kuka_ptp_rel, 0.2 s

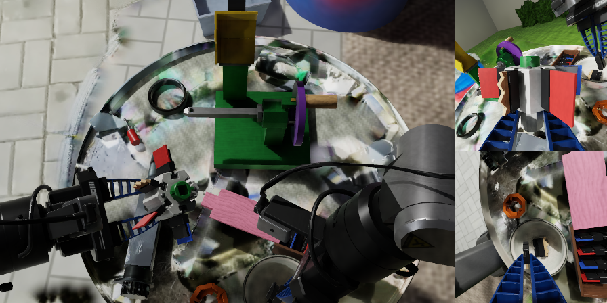R joints -70 -62 67 -124 86 -65 106, 233 -45 88, -18 40 -90, 81 -46 -36, 8. L joints -25 83 -57 -107 8 -34 61, 347 138 121, 35 -90 -26, -92 -29 -26, 30. Camera 126 34 797, 41 1 -91, 3 -100 0

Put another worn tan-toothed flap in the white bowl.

R: PTP_REL {A1 0.96, A2 0.71, A3 0.67, A4 0.58, A5 1.56, A6 0.63, A7 -0.29}
R: GRIP(0.0)
L: GRIP(0.0)
